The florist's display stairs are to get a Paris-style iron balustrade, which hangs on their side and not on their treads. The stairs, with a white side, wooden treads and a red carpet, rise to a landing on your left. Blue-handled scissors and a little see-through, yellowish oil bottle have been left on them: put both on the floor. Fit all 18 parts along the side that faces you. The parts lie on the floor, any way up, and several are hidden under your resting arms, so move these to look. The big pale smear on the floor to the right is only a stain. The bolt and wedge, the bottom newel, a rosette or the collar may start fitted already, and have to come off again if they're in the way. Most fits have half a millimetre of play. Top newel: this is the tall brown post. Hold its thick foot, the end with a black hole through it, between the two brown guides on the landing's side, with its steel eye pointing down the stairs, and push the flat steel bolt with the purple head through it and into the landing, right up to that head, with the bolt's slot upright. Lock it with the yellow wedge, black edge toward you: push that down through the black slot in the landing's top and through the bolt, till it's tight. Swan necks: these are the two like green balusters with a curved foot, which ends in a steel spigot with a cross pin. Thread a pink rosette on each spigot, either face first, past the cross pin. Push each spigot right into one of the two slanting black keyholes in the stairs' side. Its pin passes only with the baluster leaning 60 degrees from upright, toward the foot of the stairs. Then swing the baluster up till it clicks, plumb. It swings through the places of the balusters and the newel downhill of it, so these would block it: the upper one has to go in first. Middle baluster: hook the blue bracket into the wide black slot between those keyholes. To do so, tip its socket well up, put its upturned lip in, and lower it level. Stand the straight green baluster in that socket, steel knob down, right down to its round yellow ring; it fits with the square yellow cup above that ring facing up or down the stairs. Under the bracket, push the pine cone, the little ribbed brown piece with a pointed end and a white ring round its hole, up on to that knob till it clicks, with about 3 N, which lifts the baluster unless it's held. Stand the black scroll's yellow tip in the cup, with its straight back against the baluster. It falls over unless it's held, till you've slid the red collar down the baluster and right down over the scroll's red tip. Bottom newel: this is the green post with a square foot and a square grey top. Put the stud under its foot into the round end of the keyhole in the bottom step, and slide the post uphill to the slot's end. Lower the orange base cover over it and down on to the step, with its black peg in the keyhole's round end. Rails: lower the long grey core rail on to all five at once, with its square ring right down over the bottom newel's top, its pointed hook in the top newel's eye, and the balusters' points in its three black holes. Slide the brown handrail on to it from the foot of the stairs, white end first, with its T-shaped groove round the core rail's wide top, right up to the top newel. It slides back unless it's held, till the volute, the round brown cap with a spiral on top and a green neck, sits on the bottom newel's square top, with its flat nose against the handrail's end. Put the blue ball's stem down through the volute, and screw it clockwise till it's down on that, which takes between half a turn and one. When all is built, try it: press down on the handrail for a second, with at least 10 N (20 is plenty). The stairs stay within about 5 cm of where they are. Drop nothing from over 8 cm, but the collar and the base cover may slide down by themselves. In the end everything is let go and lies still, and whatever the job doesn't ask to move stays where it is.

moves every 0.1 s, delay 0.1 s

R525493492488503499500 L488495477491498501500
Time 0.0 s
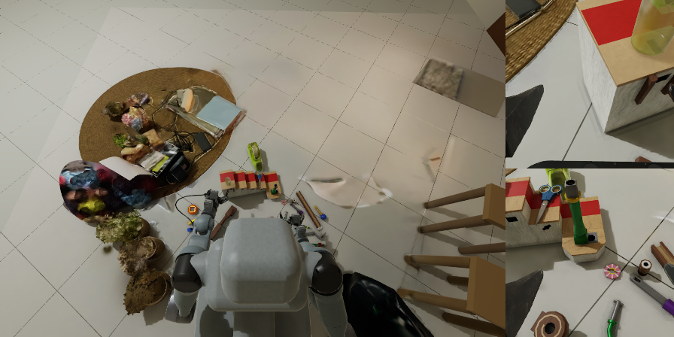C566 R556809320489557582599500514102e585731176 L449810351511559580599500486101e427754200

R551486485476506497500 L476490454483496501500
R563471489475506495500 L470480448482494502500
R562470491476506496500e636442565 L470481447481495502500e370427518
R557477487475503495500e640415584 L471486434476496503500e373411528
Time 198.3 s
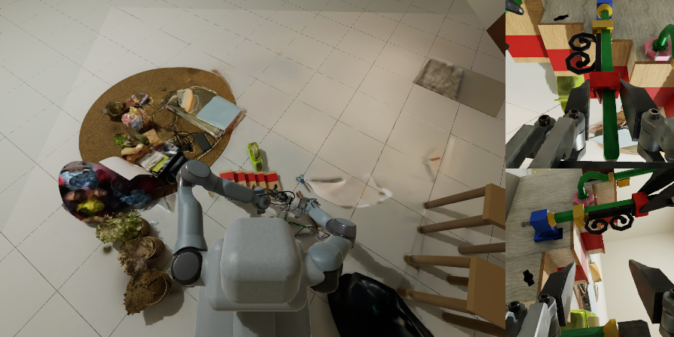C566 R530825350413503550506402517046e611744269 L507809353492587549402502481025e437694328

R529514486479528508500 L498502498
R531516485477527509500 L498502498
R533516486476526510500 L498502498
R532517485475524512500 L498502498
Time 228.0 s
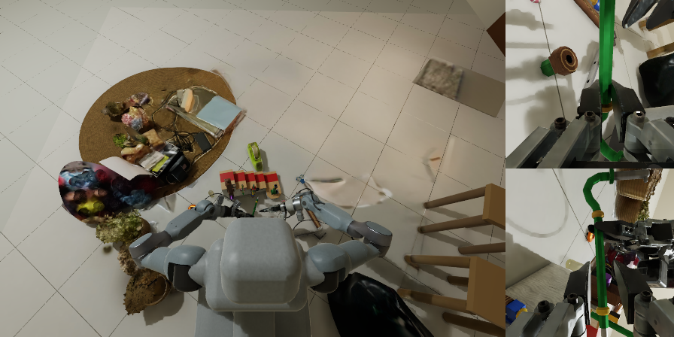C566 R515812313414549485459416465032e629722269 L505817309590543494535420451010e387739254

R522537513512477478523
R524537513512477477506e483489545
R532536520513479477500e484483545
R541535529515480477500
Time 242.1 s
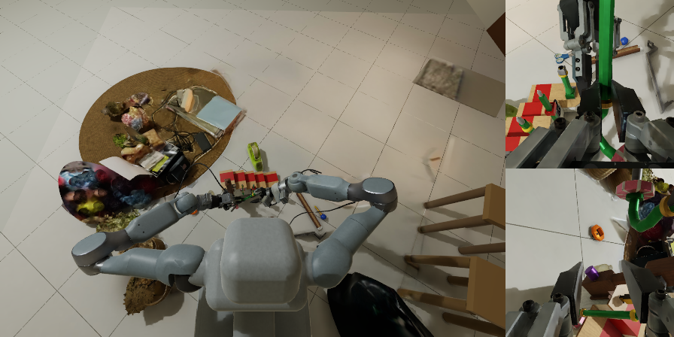C566 R493783323415552488451432555036e621684302 L493767321587547514508514401010e367695253

R489527497485513508500e497538497 L492550492518528500491
R493512500492508505500 L493542495514522500491
R498505499498502501500 L494533498510516500491e510527512
L497516499505508500491e506516504
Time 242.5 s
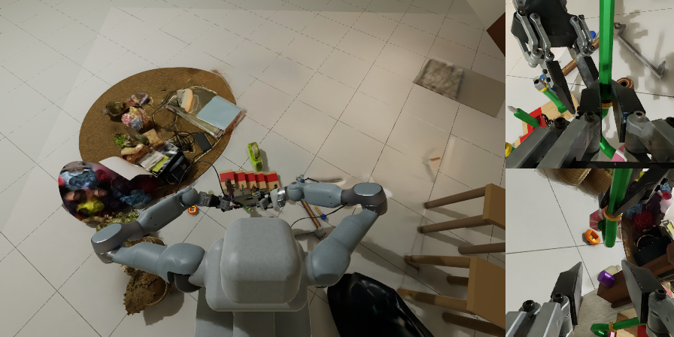C566 R491790322411544492462437568036e620694302 L491783317589546492474536410010e370705260

L499504502
hold
hold
hold
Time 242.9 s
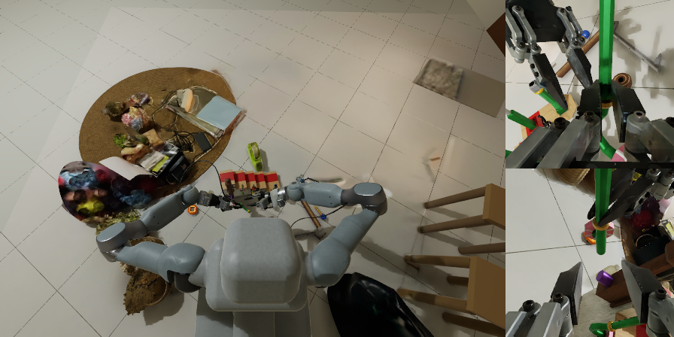C566 R490790322411544492463437568036e619694302 L491784317589546492473536411010e371708261

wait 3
R491504499499500500486
R482507498498500500486
R480509497498500500491
R482510498
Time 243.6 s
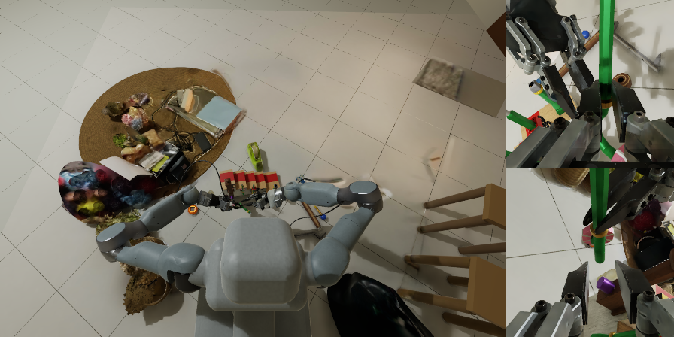C566 R486791322411544491463438569024e617696304 L491784317589546492473536411010e371708261

R487508499
R491505499
R496503501e499506499
Re501505497
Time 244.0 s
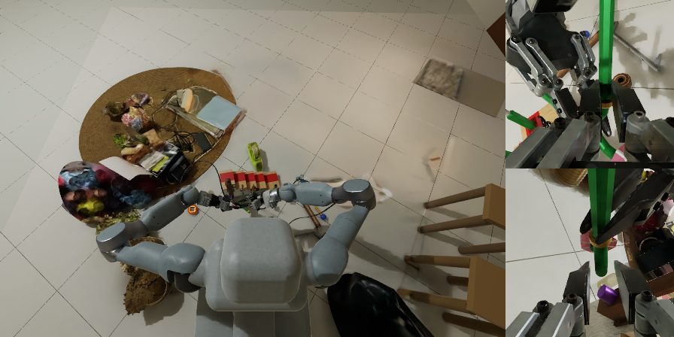C566 R480794321411544491463439570023e613699307 L491784317589546492473536411010e371708261

hold
R503501501
R503501500
R502501500
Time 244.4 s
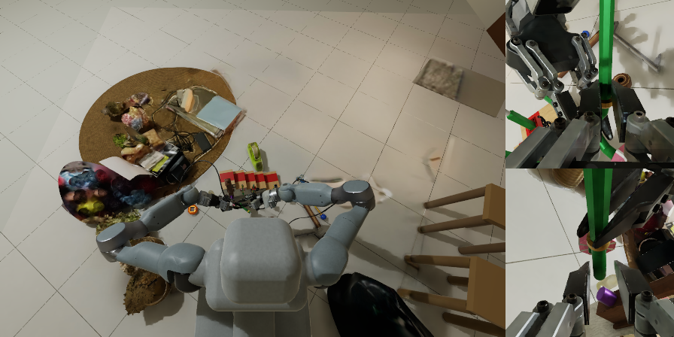C566 R480794322411544491463439570023e613700307 L491784317589546492473536411010e371708261

hold
R501500499500500500477
R501500500500500500477
R500500500500500500487
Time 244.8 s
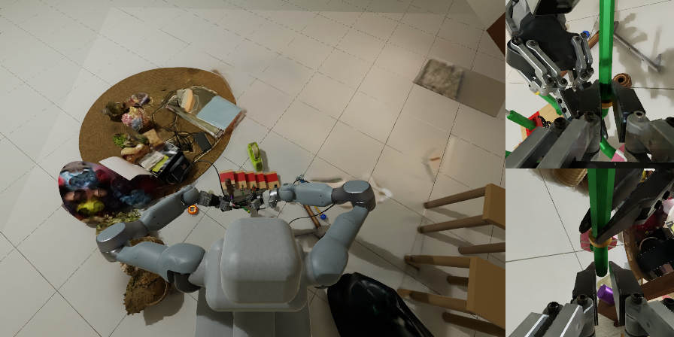C566 R481794321411544491463439569011e613700307 L491784317589546492473537411010e371708261

R499499500500500500491
R499499500500500500491
R500499500500500500491
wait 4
L500501500500500500514
L500501500500500500513
L500501500500500500511
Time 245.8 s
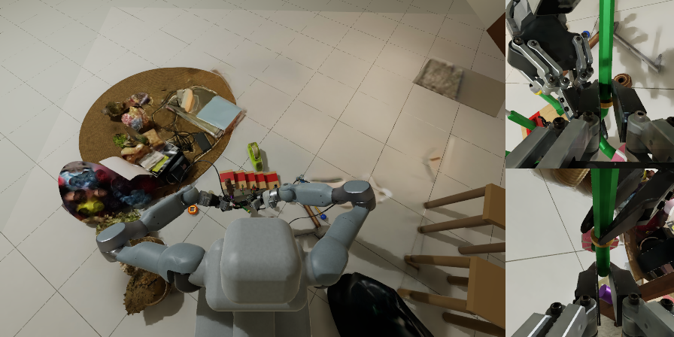C566 R481794321411544491462439569010e613700306 L491784317589546492474537411019e371708261

hold
hold
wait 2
L490495501
L480489502
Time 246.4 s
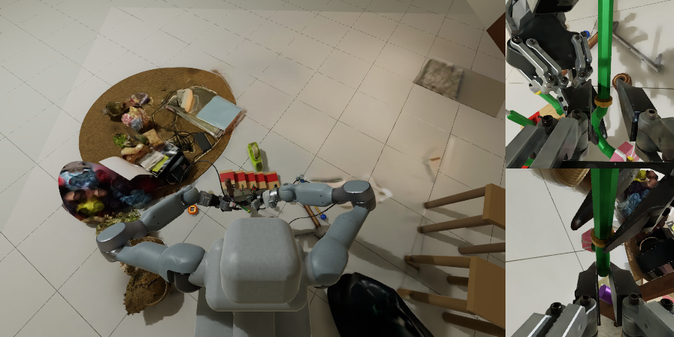C566 R481794321411544491462439569010e613700306 L490784317589545492473536411022e371708260

L474487505
L475485506
L485491504
L495497504
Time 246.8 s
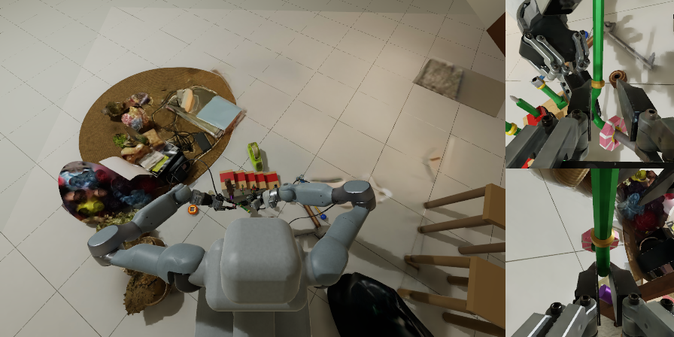C566 R481794321411544491462439569010e613700306 L481779318589546492473536411022e369703257

L500498502
L500498502
L500498502
L500498502
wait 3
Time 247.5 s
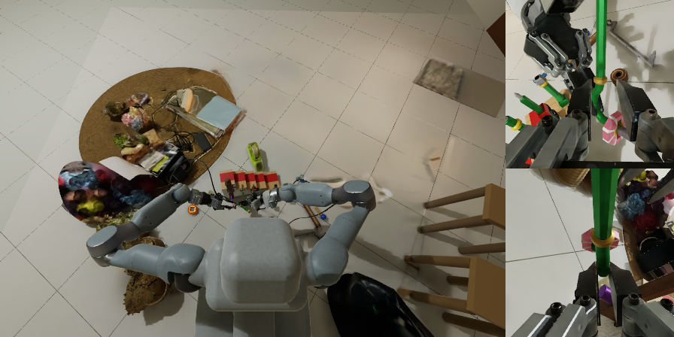C566 R481794321411544491462439569010e614700306 L481779318589545492473536411022e368701256

hold
R500480501500513500491 L501501474499494499518
R500459502500525500491 L502502449497488499518
R496444492499527502491 L521519450492483498512
R493442489499526503491 L540531473491479497500
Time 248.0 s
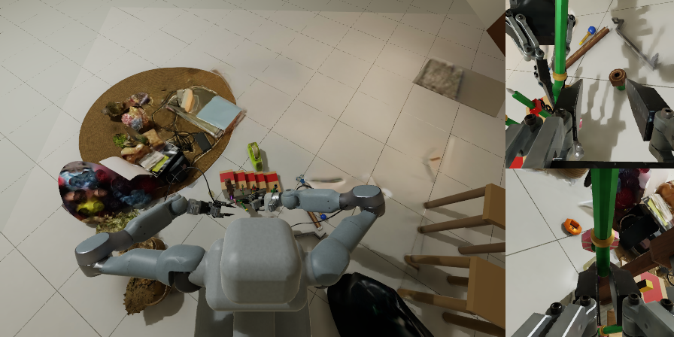C566 R482786325412546515481439576010e621698300 L481780310589545505487536408038e366696250

R494455489499519502491e514507480 L546538491491479497500
R494468489499511501491e507510487 L547540502491480496500
R496483495500506501491 L547541508492480496500
R497493496 L544545508492479498500
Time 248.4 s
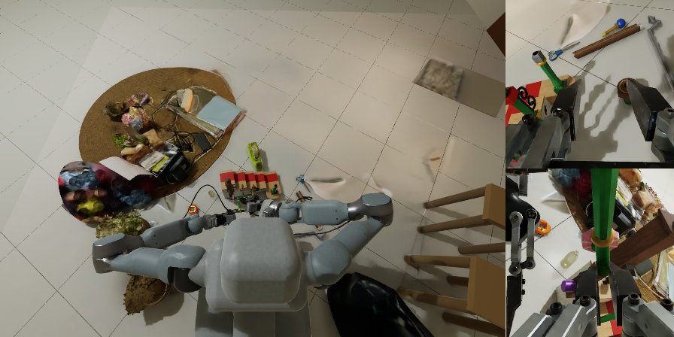C566 R480769324418544537503438579010e627699292 L501797310585542531523524406039e372713251

R499500497 L544544508492479498500e534567494
L544544508492479497500e542568488
L542544512492478497500
L542546512492479498500
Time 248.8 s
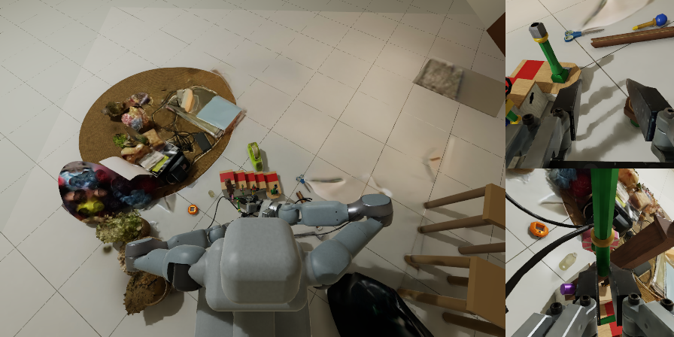C566 R480769323418544537503439579010e627699292 L520815316573543553553513416039e389740250

L541544516493479499500
L539543521493479499500
L527533536494482499500
L515525550495485500500e550524502
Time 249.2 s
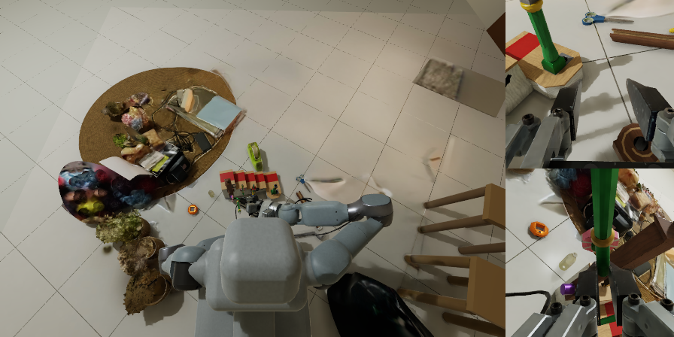C566 R480769323418544537503439579010e627699292 L536830325558547567575503434039e412759248

L503513563497489500500e537515511
L498506564498492500500
L493503558499494501500
L497501547499495500500
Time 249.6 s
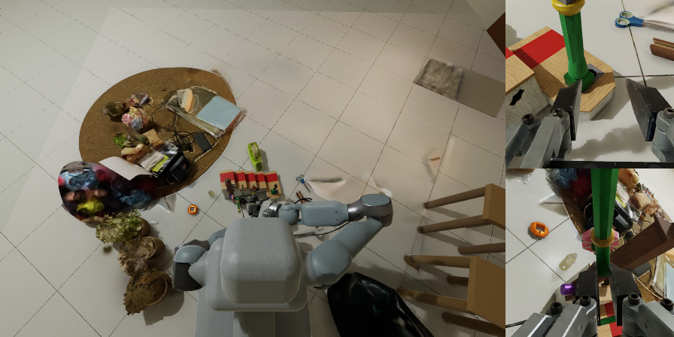C566 R480769323418544537503439579010e627699292 L537833350549549572583500444039e425764252

L498502525
L499501507
L500502498
L500502498
